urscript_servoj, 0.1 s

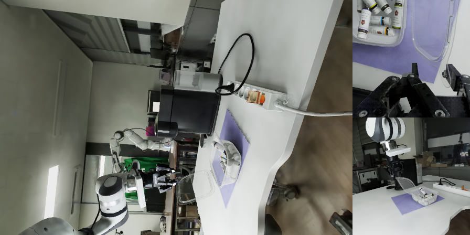R joints 27 34 -15 -94 -1 128 6, 673 137 190, 4 -17 -98, -15 97 -17, 45. Camera 26 -475 310, 89 45 -10, -6 -11 -99
servoj([0.4764, 0.6009, -0.2664, -1.6426, -0.0226, 2.2341, 0.1054])
rq_move(126)

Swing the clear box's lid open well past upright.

servoj([0.6046, 0.6989, -0.3443, -1.5416, -0.1559, 2.1230, 0.2969])
rq_move(127)
